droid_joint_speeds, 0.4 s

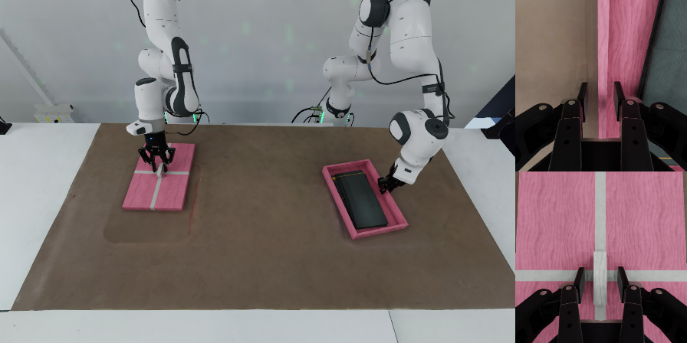R joints -23 -15 36 -166 54 179 -36, 430 -408 40, 46 -1 -89, -3 -100 -1, 42. L joints -1 7 5 -130 -1 138 -3, 524 496 33, 0 0 -100, 20 -98 0, 29. Camera 1056 -56 894, -58 4 -81, 2 100 3

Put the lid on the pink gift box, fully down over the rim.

[0.00, 0.00, 0.00, 0.00, 0.00, 0.00, 0.00, 0.98, 0.00, 0.00, 0.00, 0.00, 0.00, 0.00, 0.00, 1.00]
